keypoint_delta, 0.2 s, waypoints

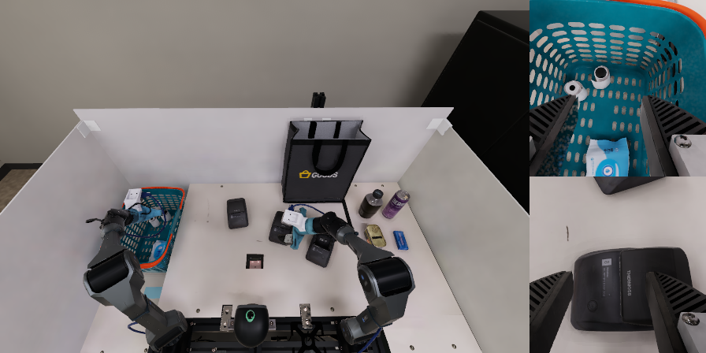R 79 839 427, -60 74 29, 29 -13 95, 61. L -487 828 503, -2 78 63, 100 -2 6, 52. Camera 1063, 0 76 64, 100 0 0

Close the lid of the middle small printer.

R501477496499500493500500502 L480511527503502499493497504
